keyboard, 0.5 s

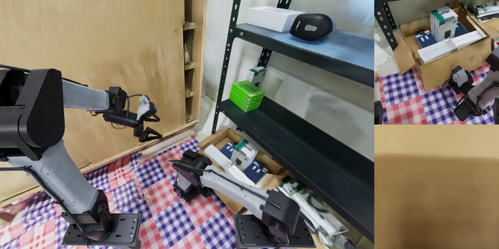R 129 869 393, 72 38 58, 68 -27 -68, 58. L -123 443 432, 82 55 18, 22 -2 -97, 98. Camera 931, -1 70 71, 100 1 0

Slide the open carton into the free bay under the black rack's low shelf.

R> d35 f11 w7 k1 e4 z2
